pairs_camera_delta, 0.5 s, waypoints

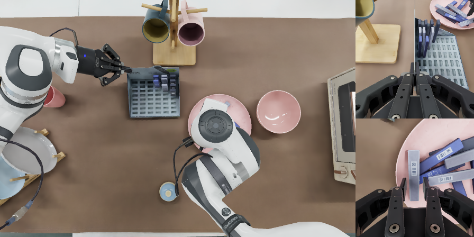R 80 59 804, 0 13 99, 90 -44 5, 30. L -161 -156 747, 77 6 63, 2 99 -12, 3. Camera 854, 0 -12 -99

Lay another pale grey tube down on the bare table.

R: position x=+3 y=+4 z=+17 rotation rx=+0.2 ry=+0.1 rz=+0.1 grip=-1 | L: position x=-3 y=+1 z=+4 rotation rx=-0.6 ry=-0.5 rz=+0.5 grip=-3
